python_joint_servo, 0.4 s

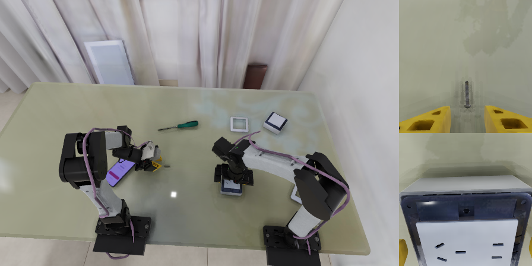R joints 48 99 62 -54 -1 50, 189 -94 47, -2 0 -100, -4 -100 0, 93. L joints 8 101 45 -41 51 97, 253 217 39, 4 -78 -62, -100 -7 1, 25. Camera -128 18 895, 54 4 -84, 7 -100 0
right.servo_j([0.844, 1.721, 1.075, -0.938, -0.012, 0.878])
right.gripper.move(0.093)
left.servo_j([0.146, 1.762, 0.786, -0.708, 0.899, 1.701])
left.gripper.move(0.025)

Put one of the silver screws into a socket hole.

right.servo_j([0.845, 1.679, 1.138, -1.033, -0.006, 0.885])
right.gripper.move(0.094)
left.gripper.move(0.024)
